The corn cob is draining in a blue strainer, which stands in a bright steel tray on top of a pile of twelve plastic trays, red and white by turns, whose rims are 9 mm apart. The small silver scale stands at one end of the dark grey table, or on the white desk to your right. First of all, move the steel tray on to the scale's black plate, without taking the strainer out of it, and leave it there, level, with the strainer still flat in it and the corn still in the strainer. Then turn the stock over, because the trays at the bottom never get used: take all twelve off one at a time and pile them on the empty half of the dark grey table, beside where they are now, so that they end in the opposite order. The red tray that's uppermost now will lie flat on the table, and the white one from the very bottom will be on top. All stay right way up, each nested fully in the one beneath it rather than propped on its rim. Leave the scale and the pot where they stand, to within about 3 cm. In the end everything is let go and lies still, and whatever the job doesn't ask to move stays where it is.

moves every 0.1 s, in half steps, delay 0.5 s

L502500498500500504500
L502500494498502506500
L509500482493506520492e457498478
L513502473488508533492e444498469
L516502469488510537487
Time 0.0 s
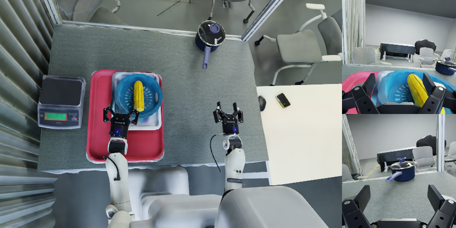C570 R614737350493501600599515507088e613729229 L491732341506493600401511507089e495731220

L518502469488510535491
L516502469488508535488
L516500469488508533492
L518500469488510533489e457490480
L518500469488510535492e457490484
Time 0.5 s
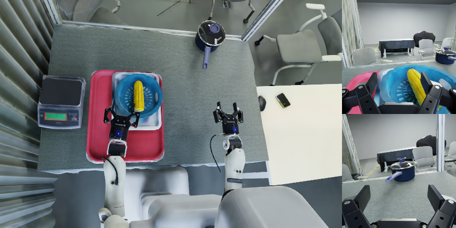C570 R614737350493501600599515507088e613729229 L494731336513503599402488513077e488730215

L516502469488510537489
L516500469488510535492
L516502469488508535490
L516502471490510536493
L518504471488510533491
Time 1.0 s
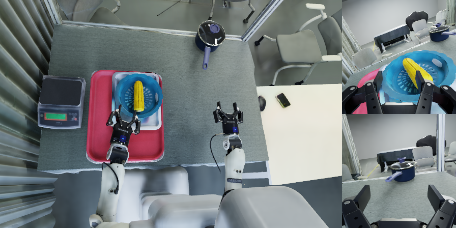C570 R614737350493501600599515507088e613729229 L497731329516517597410462522062e480729211

L516504471488508535494
L518504471490510536492
L516504471490510534494
L516506471488510533493
L517506473488510535500
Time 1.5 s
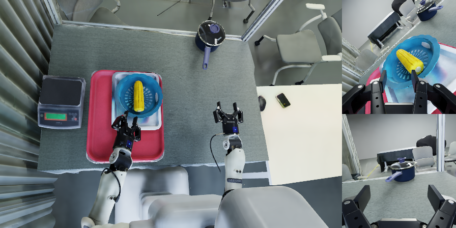C570 R614737350493501600599515507088e613729229 L501732322515534593429438534048e473726209

L515508475490510536495
L515510473490510534500
L515512473490508534500e472488529
L517514475490510534500e468488538
L515526483490512536495
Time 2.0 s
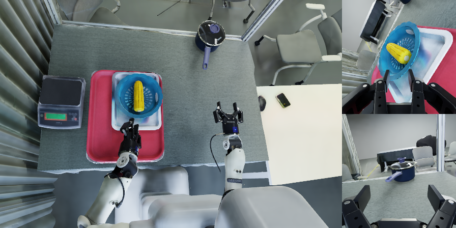C570 R614737350493501600599515507088e613729229 L505734314509548587456423547037e469725210

L515532489490508532500
L510524493493504520500e486492533
L508520502498502506500e474486533
L497520510
L500520508500502502500
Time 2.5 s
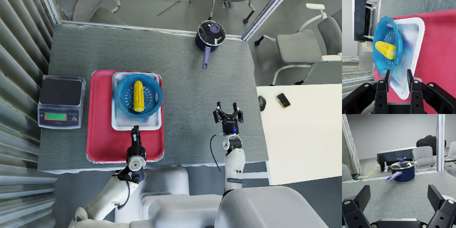C570 R614737350493501600599515507088e613729229 L508739307499558582487419557033e465723216

L500516506e485490519
L500514506e483488523
L498512506500502504500
L500514504
L500514506
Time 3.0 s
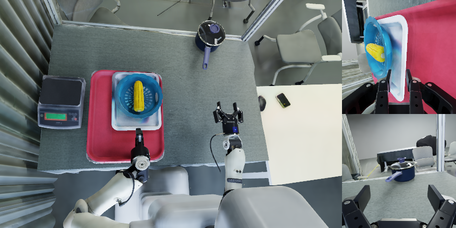C570 R614737350493501600599515507088e613729229 L509745307495560580495420560031e463722222

L500508504
Le495496510
Le495496510
hold
hold
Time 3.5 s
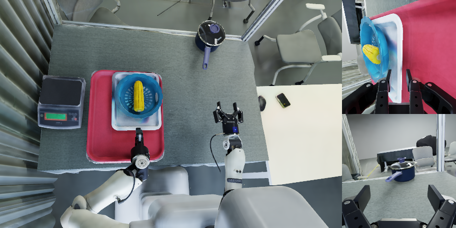C570 R614737350493501600599515507088e613729229 L509749308495560580496420560031e461720224

hold
L500504500
L500506500
L500508500
L500508500
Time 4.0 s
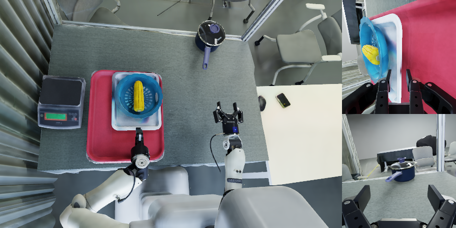C570 R614737350493501600599515507088e613729229 L509749309495560580496420560031e460720225

L500508500
L500508498
L502508498
L502508498e496496508
L502508498e496496508
L498506502
